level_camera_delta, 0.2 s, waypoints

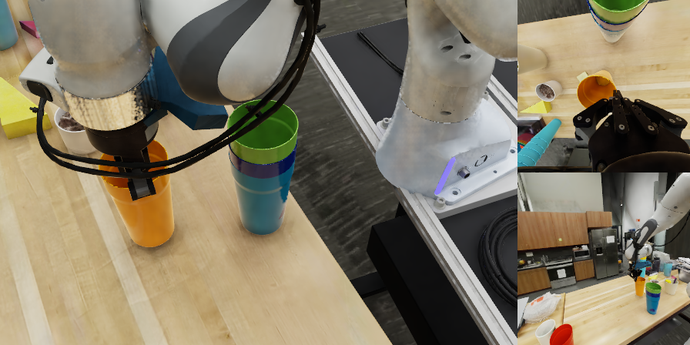R -145 571 443, 0 100 8, 35 8 -93, 2. Camera 732, 0 77 63, 100 0 0

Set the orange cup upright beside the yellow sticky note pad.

R504512495500502502498
